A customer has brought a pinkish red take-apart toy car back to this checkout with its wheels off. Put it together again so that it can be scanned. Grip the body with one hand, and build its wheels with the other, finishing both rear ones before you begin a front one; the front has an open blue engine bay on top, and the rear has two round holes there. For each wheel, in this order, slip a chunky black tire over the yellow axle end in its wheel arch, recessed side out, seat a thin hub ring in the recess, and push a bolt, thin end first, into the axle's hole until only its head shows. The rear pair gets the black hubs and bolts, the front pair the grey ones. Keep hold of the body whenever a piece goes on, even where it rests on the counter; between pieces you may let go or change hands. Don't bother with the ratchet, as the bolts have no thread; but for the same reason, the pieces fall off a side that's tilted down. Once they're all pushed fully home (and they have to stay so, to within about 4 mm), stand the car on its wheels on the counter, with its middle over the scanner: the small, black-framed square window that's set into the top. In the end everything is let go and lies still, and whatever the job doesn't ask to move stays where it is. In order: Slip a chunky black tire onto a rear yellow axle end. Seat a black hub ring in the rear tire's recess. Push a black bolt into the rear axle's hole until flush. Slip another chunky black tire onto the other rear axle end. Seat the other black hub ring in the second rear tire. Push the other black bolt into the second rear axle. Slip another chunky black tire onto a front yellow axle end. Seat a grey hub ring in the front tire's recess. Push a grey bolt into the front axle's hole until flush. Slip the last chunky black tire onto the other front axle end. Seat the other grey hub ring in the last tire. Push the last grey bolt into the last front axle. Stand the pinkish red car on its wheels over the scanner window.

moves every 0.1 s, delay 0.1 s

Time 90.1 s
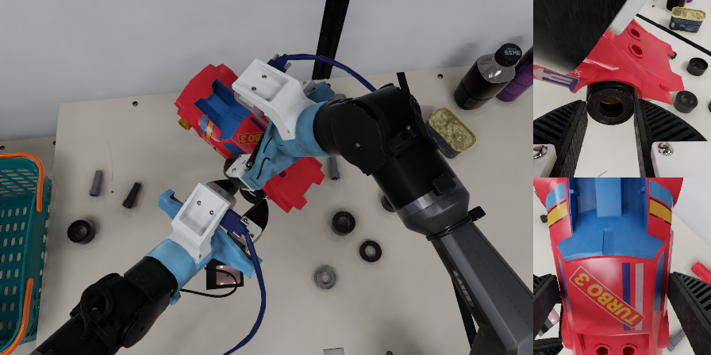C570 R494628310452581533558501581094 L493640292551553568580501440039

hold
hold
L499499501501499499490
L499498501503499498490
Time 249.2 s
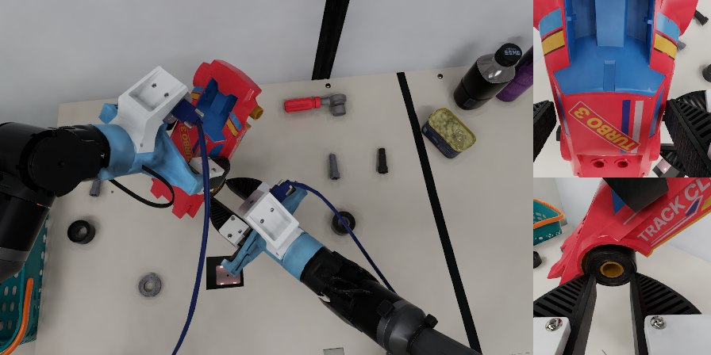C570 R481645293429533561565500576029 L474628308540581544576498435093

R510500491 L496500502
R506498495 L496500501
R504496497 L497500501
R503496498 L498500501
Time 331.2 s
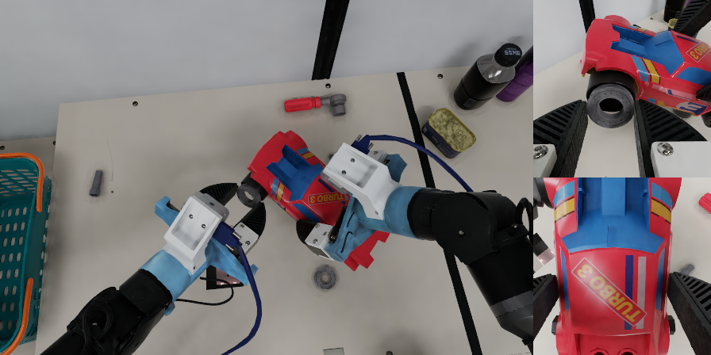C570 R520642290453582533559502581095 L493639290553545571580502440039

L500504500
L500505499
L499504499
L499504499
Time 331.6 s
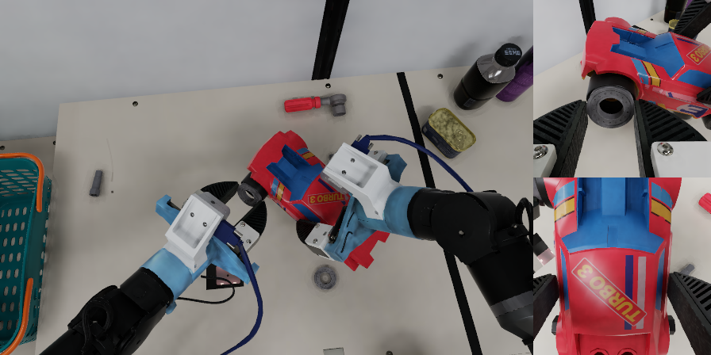C570 R520642290453582533559502581095 L493639291553546571580502440039

L499503499
L500503499
L500502500
hold
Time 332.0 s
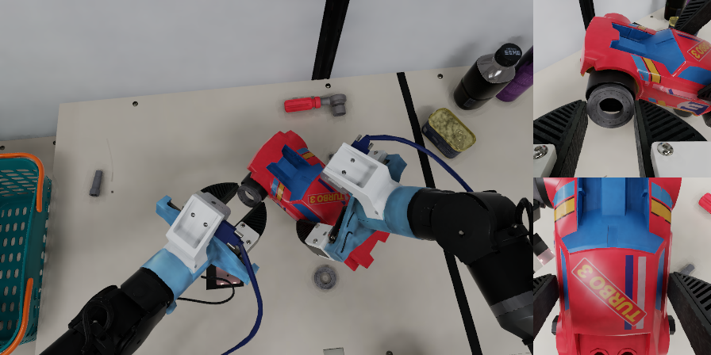C570 R520642290453582533559502581095 L493640290553547571580502439039

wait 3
L500499501
L500498502499500499490
L500497502
L500497502
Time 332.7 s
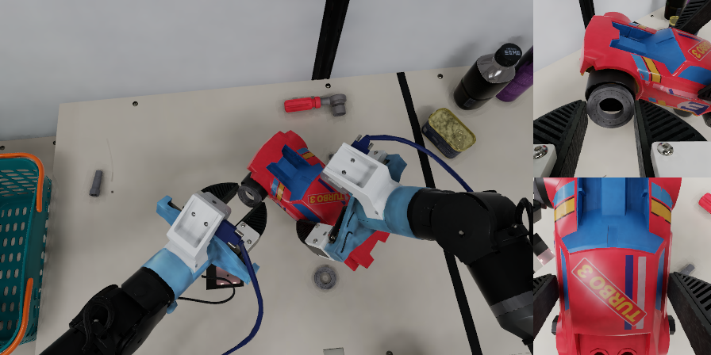C570 R520642290453582533559502581095 L493640290553547571580501440039

L500497503
L500497503
L501497503
L500497503
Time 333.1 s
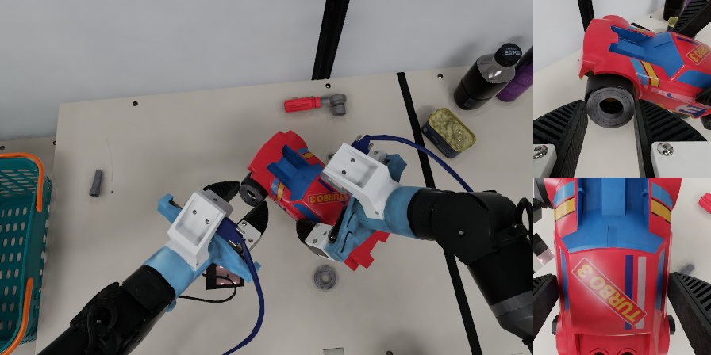C570 R520642290453582533559502581095 L494639291553547570579501439039

L500497503
L500497503
L500498502
L499498502
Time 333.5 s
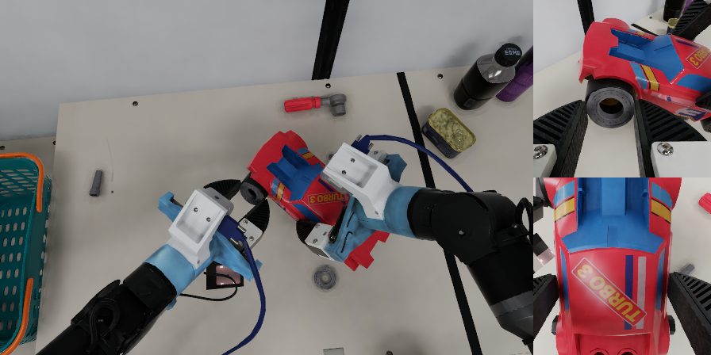C570 R520642290453582533559502581095 L494639291553547570579501439039

L499499502
L499499502
L499498501
L499498501
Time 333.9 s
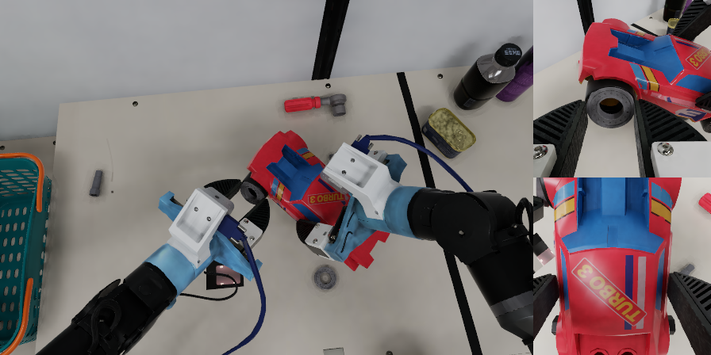C570 R520642290453582533559502581095 L494639291553547570579501439039

L499499501
hold
hold
L499499501501500500490
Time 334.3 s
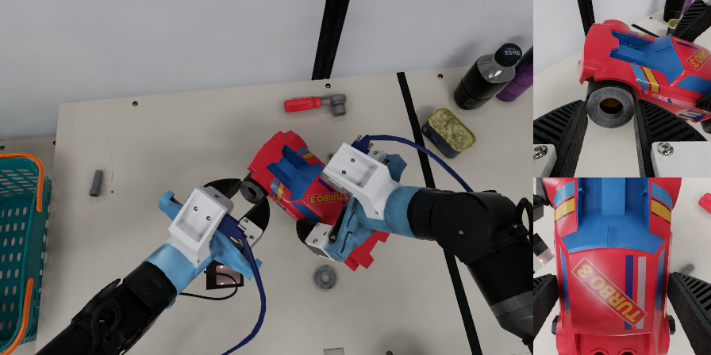C570 R520642290453582533559502581095 L494639292553547570580501439039

L500499502502500500490
L501499502503500499490
L502499502505500498490
L502500502505500497490
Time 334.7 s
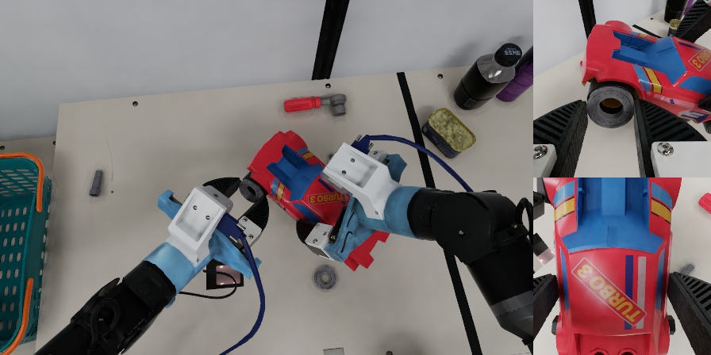C570 R520642291453582533559502581095 L494638292553546571579502439039

L501501501505500496490
L502502500505499496490
L502502500505499496490
L501503501506499496490
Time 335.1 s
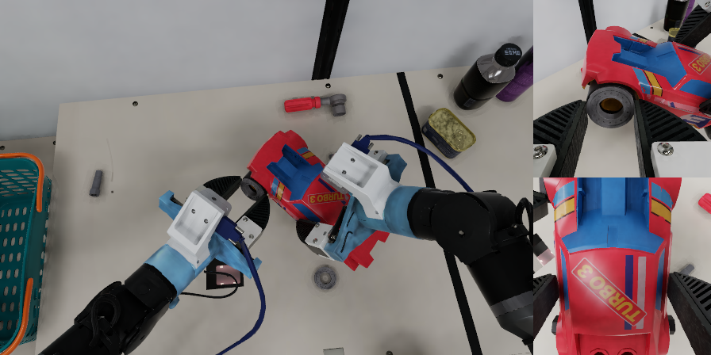C570 R520642291453582533559502581095 L494638293554540574580502440039

L501503500506499495490
L501503500506500496490
L501503500505500496490
L501503500505500496490
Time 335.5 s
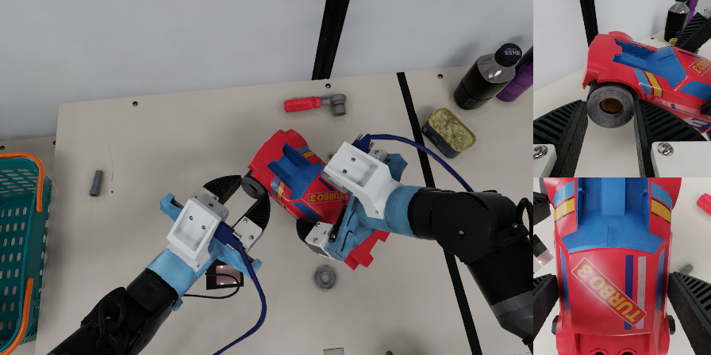C570 R521642291453582533559502580095 L494639293556533576580502441039

L502503499505500496490
L502503499505500496490
L501503500505500496490
L501503500505500496490
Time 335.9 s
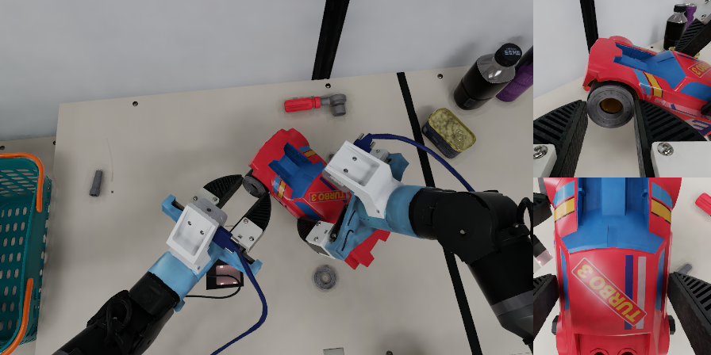C570 R521642291453582534560501580095 L495639294557527578581502441039

R499500498 L501503500505500496490
R499500498 L501502499505500496490
R498500498 L501502499504500496490
R498500498 L501502499504500497490
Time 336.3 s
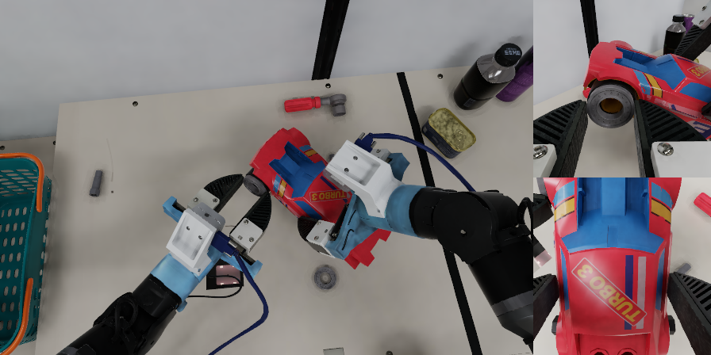C570 R521642291453582534560501580095 L495639294558520579581502441039

R498500498 L501501499503500497490
R498500498 L500502499502500498490
R499500498
hold
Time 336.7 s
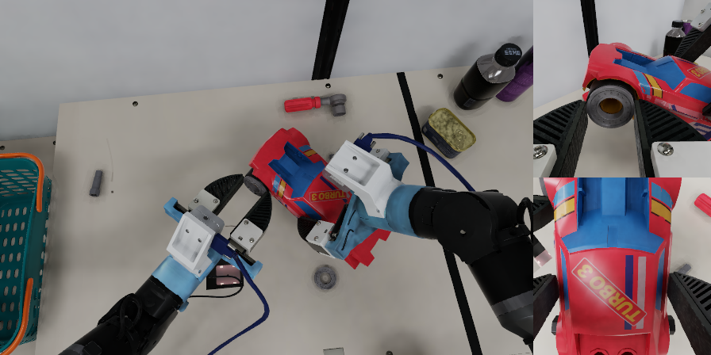C570 R521642291453582534560501580095 L495639294558518580581501441039

hold
hold
hold
hold
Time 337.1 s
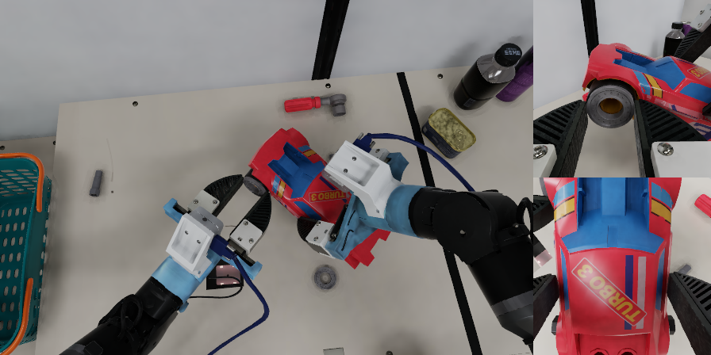C570 R521642291453582534559501581095 L495639294558517580581501441039

hold
hold
L501500500500500500516
L501500500500500500516
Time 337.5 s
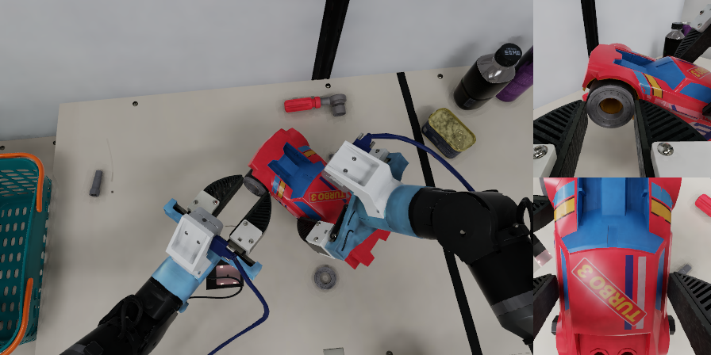C570 R521642291453582534559501581095 L495639294558517580581501441042

L501500500500500500511
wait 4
L497500499
L495500497500501500500
L493501494
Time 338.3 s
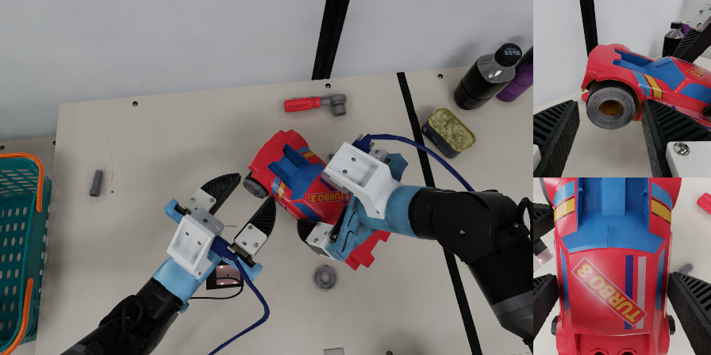C570 R521642291453582533559501581095 L495639294558517580581501441053

L491501491500502499500
R501500502 L490501491500502499500
R502499504 L491499491
R502499505 L494498494
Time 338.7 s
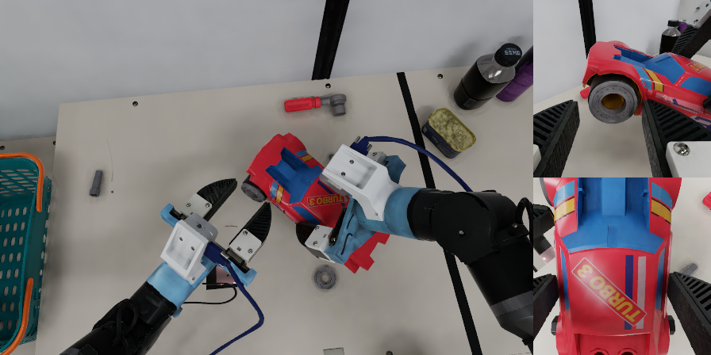C570 R520642290452582531558503582095 L494641291560517578579500439053

R502499504 L496497496
R502499504 L496497498500501499474
R501499504 L496497498500501500474
R501500503 L496498498500500500485
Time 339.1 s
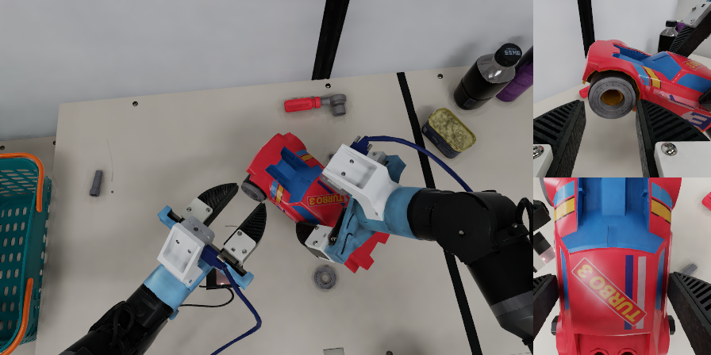C570 R520642290452582532558502581095 L493640291561517578579500438029

L497498498
L497500499
L498501499
L498502500
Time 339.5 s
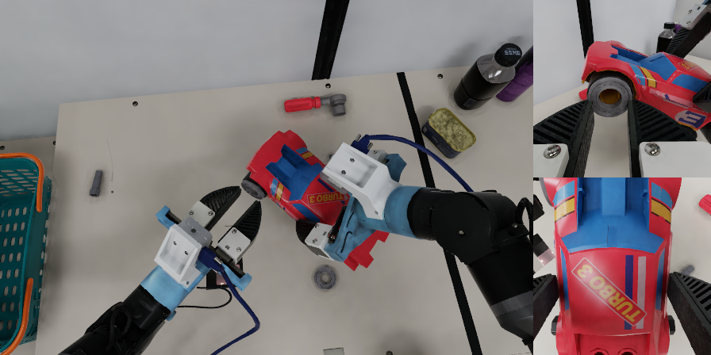C570 R520642291452582533558502581095 L493639290561516577578500438027

L499502500
hold
hold
hold
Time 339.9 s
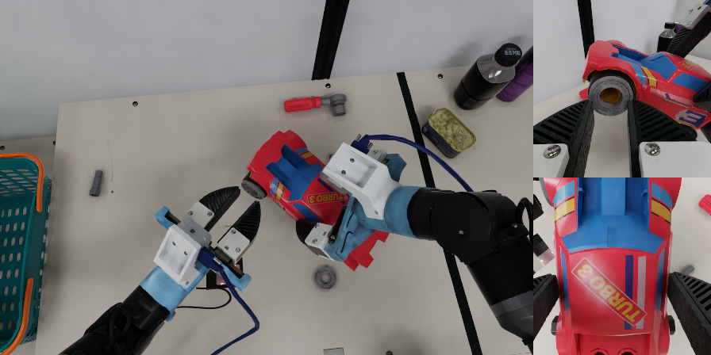C570 R520642291452582533558502581095 L493640290561516578579500438027

hold
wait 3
L502499501499500501500
L504499502498500501500
L505498504
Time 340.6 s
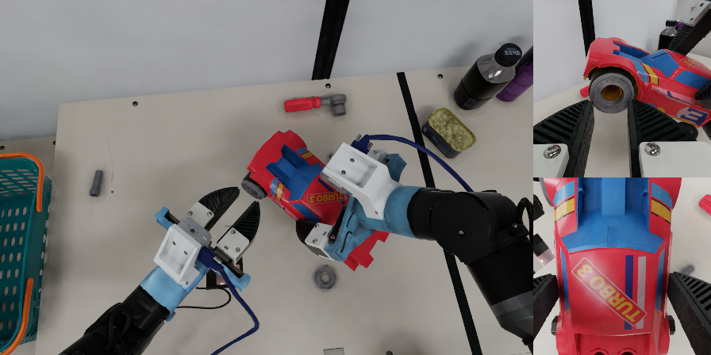C570 R520642291452582533558502581095 L492641290560519578579500439027

L507495506
L507494506
L507496506
L507498505
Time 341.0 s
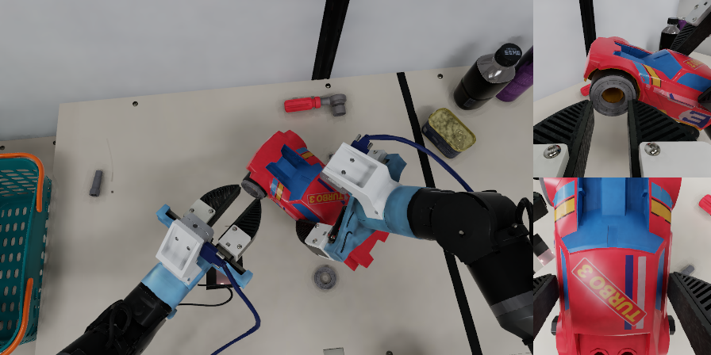C570 R520642291452582533558502581095 L493640291560519578579500439027

L507498505
L507498505
L506498505
L506499505
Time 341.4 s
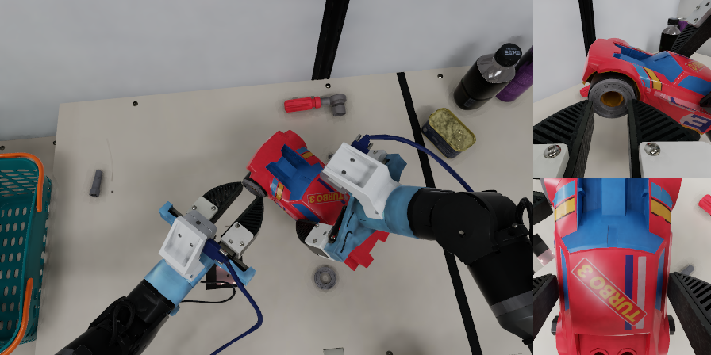C570 R520642291452582533558502581095 L494640292560519578579499439027

L506499504
L505499504
L505498503
L502498500
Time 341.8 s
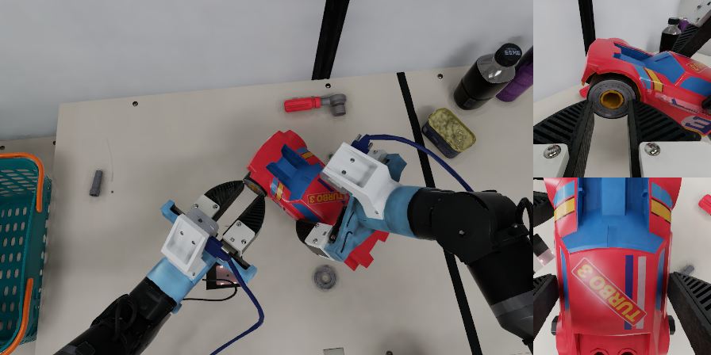C570 R520642291452582533558502581095 L494640293560519578579499439027

L500498498
L496498493
L492498489
L491499488
L492499489
L495498493
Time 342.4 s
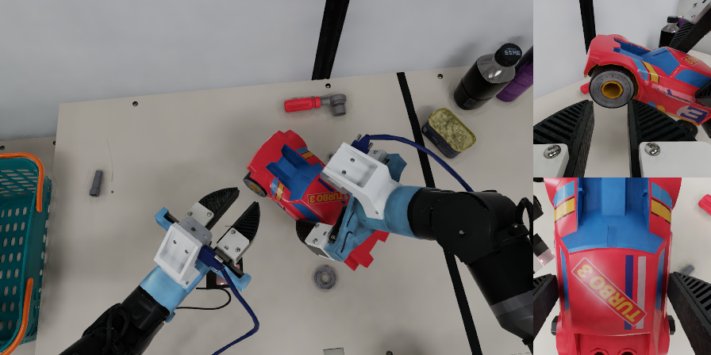C570 R520642291452582533558502581095 L491641289560520578579499439027

L498497497
L500495499
L501495500
L501495500
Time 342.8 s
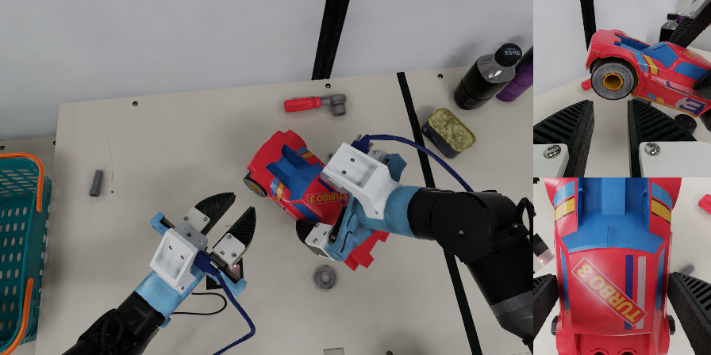C570 R520642291452582533558502581095 L491641288560521578579500439027

L501495500
L501496500
L501497500
hold
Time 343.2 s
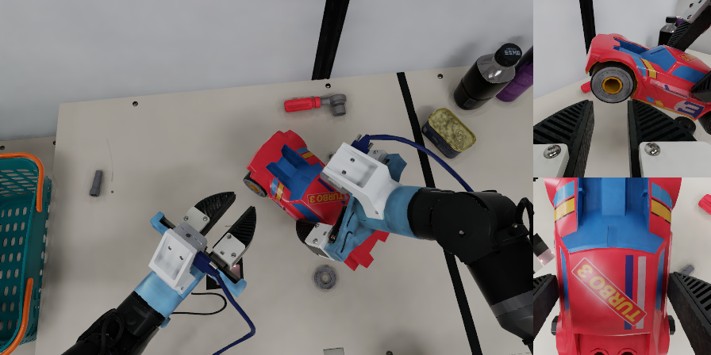C570 R520642291452582533558502581095 L491640288560519578579500439027

hold
hold
L494502493
L488504485
L475510493497496502500
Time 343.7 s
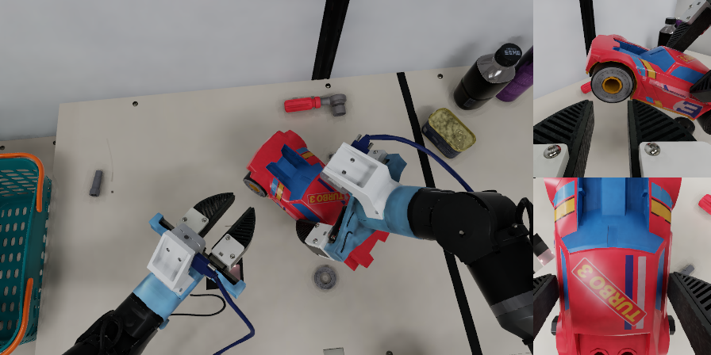C570 R520642291452582533558502581095 L489640286560518578579500439027

L464515505494493503500
L455519516492491503500
L452524519489490504500
L448527524487489505505
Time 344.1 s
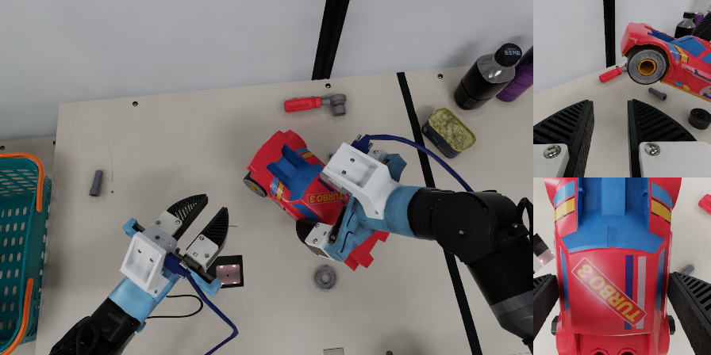C570 R520642291452582533558502581095 L476644290553524582584498446027

L445528528486487506505
L441526530487485506506
L440525530488485506500
L436524527488484505500
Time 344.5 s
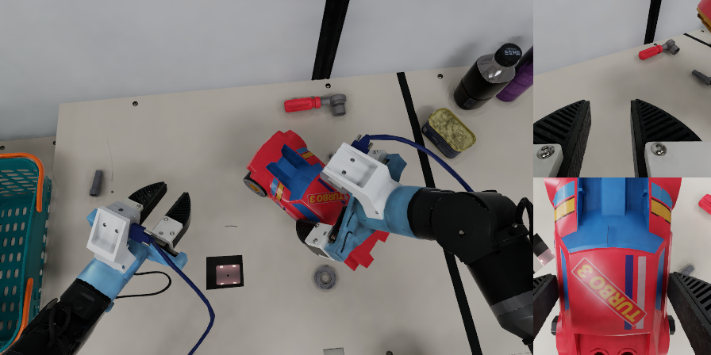C570 R520642291452582533558502581095 L457651298538537585592496461034

L434524523487484505500
L433523518488484505500
L432522515488484505500
L436524511489484504505
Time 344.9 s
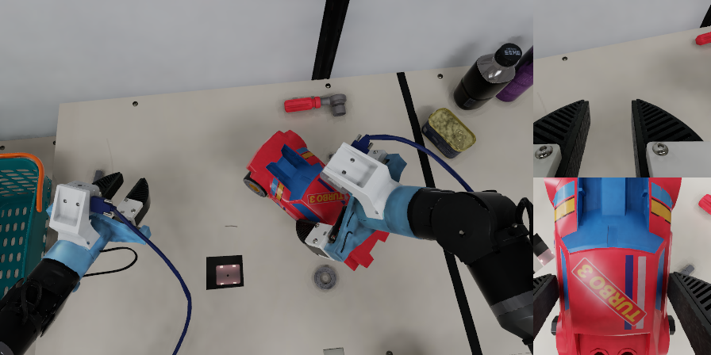C570 R520642291452582533558502581095 L435657304520548585598497478034

L441525508489485504505
L447527505489487504500
L451529504489488504500
L468528502490492503500
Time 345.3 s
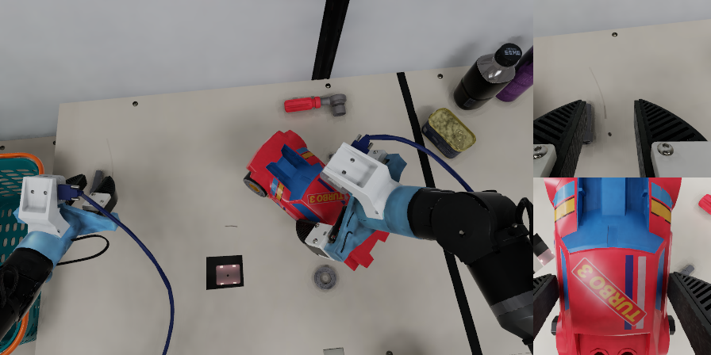C570 R520642291452582533558502581095 L418665305506557582600498493039

L484527502492496502500
L494518501494499502500
L496510502497499502500
L497504502
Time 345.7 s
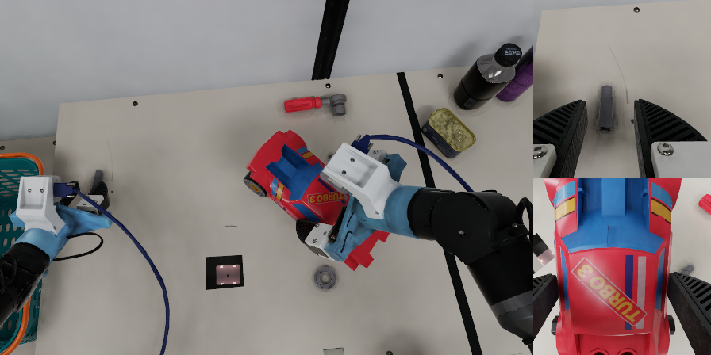C570 R520642291452582533558502581095 L414671305504562578600498497039

L497503502
L498503502
L498504502
L498503501
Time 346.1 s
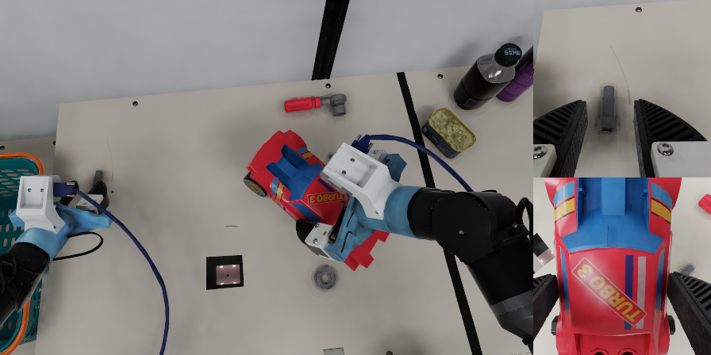C570 R520642291452582533558502581095 L414671305503563578600499497039

L499502501
hold
hold
hold
